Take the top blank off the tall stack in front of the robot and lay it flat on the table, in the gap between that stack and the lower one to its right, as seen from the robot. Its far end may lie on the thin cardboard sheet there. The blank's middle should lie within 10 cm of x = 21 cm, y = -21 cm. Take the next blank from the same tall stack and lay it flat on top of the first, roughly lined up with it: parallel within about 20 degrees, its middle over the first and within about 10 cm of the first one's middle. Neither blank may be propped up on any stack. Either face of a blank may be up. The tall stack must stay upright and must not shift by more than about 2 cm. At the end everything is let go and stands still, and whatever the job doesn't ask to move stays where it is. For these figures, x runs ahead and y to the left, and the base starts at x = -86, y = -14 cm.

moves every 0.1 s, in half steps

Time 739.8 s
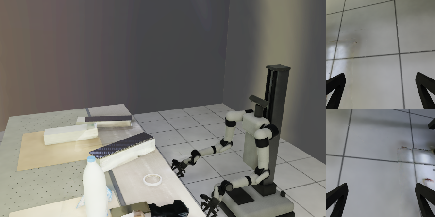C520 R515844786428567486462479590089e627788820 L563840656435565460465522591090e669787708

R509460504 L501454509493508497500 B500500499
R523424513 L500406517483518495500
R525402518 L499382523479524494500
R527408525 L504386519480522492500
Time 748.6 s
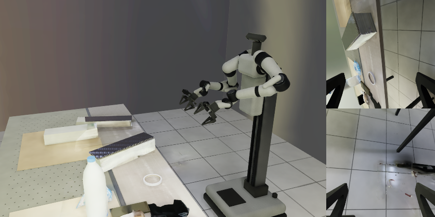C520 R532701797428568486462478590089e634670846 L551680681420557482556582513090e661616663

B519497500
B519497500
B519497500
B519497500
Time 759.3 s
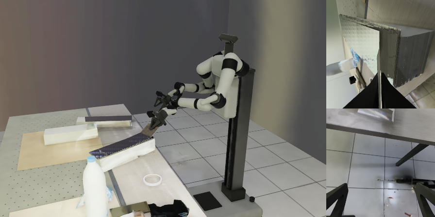C520 R484701784428568486462478590089e586670833 L478691673439553440538585537002e578646676

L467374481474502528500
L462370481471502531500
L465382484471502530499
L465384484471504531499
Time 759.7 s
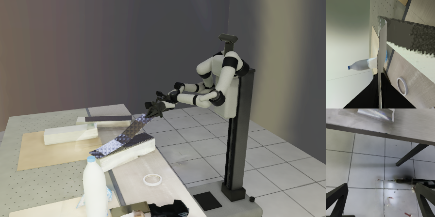C520 R484701784428568486462478590089e586670833 L472670669431530434522596520002e576642675

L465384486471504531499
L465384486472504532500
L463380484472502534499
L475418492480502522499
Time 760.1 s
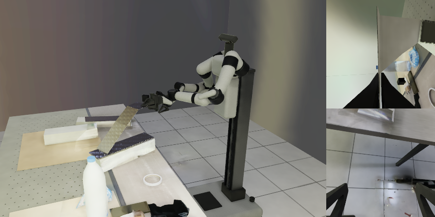C520 R484701784428568486462478590089e586670833 L466652666426505432504600503002e574639675

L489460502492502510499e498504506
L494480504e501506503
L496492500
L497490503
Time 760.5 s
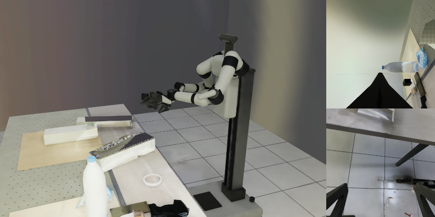C520 R484701784428568486462478590089e586670833 L466649666426501432501600500000e574640675

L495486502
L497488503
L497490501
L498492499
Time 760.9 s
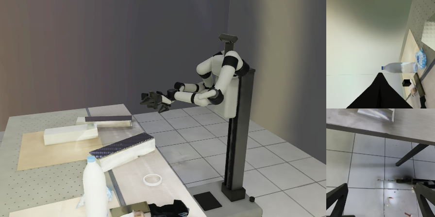C520 R484701784428568486462478590089e586670833 L466649666426501433501600500000e574640675

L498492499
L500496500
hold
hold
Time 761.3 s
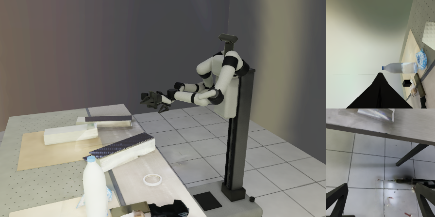C520 R484701784428568486462478590089e586670833 L465649666426501433501600500000e574640675

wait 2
B505497500
B509494500
B513492500
B516491500
B517490500
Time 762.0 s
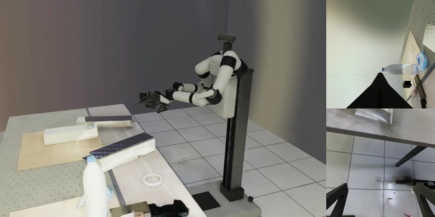C520 R481701784428568486462478590089e583670833 L462649667426501433501600500000e571640676

B517490500
B517490500
B516490500
B516491500
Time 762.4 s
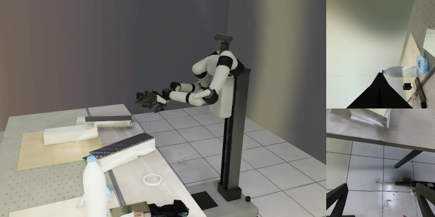C520 R476701785428568486462478590089e578670834 L457649667426501433501600500000e566640676

B516491500
B517491500
B517491500
B517490500
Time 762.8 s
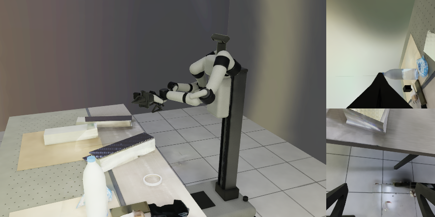C520 R472701785428568486462478590089e574670834 L453649668426501433501600500000e562640677

B517490500
B516490500
B516490500
B516491500
